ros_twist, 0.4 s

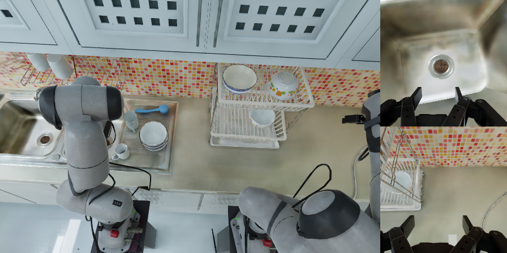R 348 -655 394, 48 -1 -88, -1 -100 0, 88. L 446 496 -7, 14 26 -96, 98 -16 10, 66. Camera -156 -5 1109, 52 1 -85, 5 -100 2

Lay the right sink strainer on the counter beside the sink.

right_twist: {linear: {x: 0.000, y: 0.000, z: 0.000}, angular: {x: 0.00, y: 0.00, z: 0.00}}
right_gripper: {position: 0.088}
left_twist: {linear: {x: 0.029, y: 0.089, z: -0.212}, angular: {x: -0.44, y: 0.29, z: -0.03}}
left_gripper: {position: 0.066}
